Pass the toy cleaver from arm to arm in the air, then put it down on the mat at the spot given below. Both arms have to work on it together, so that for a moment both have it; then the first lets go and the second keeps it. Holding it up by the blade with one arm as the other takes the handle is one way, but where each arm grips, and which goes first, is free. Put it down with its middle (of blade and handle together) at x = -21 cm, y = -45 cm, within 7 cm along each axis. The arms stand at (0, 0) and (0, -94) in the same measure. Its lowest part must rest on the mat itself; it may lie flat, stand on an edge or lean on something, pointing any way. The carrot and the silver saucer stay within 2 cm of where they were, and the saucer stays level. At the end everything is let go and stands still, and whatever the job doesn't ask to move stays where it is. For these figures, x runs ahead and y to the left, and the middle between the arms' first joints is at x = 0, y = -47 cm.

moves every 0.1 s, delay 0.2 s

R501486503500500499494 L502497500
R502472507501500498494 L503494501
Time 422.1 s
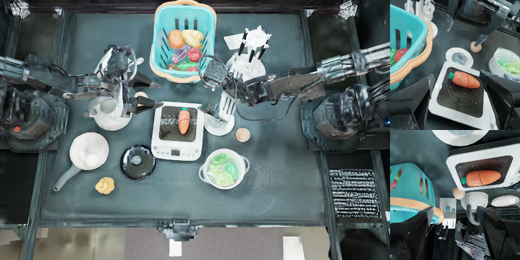C572 R505684336430569521470500404065 L477677337594534508519469407065

R502460514501500498490 L505491501501500499500
R503456520500501498493 L507487502
R504456523499502497500 L509483502502501497500
R503466517 L508484503502501497500
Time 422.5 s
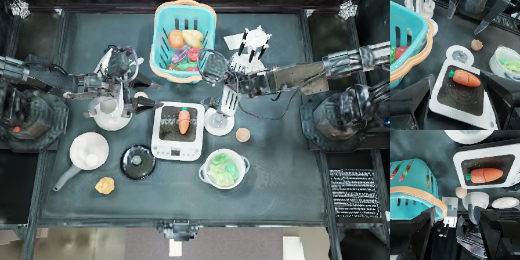C572 R508675341436573522472505404054 L478677337593536508520469407065

R504468518499501498493 L508484503501500497500
R506467522501499495493 L509483504501499497500
R508463529501499494500 L509482505501499497500
R505470522 L508485505
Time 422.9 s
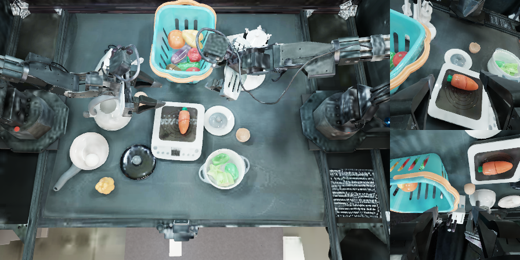C572 R510668347441578523473508404048 L480675337593535507519470407065

R506473523500499497493 L508484506502500497500
R508473526500497494493 L509483506502500497500
R512471533500498492500 L510483507501499497500
R507479525499499495500 L508485506
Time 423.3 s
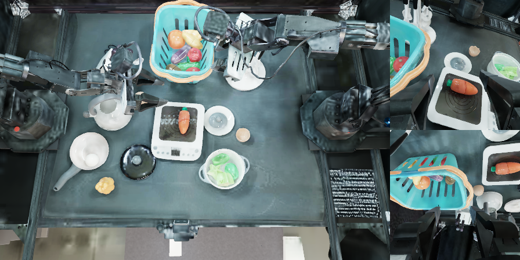C572 R515659357450583522477512403041 L482672337594535507518471406065

R508483525500498495500 L508485505
R509486529500497493500 L509485506502500498500
R513484536500497492500 L511485507502500498500
R509487528500499495500 L509486506502499497500
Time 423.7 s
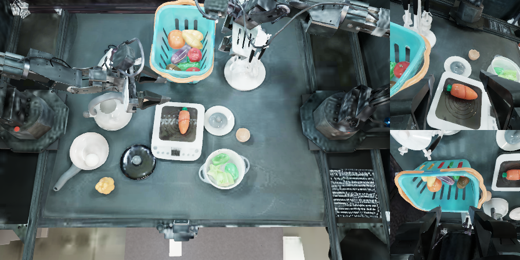C572 R519655367458588521482515403041 L483670338594534507518472406065

R509489527500498495500 L509487506501499497500
R511490530500496493500 L510488505
R515492537500496491500 L512485506502500497500
R512492528500498495500 L509488506
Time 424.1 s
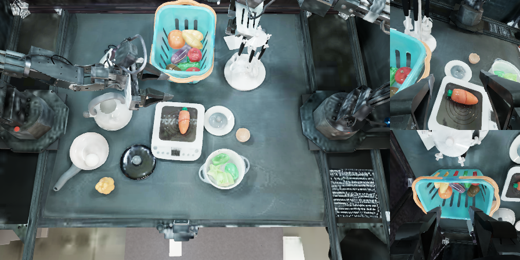C572 R524654378468593520487516402041 L486667339594533508517472405065

R512495526499497495500 L509488507
R514497529498495494500 L511488507
R518498534498494492500 L511488507502499498500
R514497526499497495500 L509489507502499498500
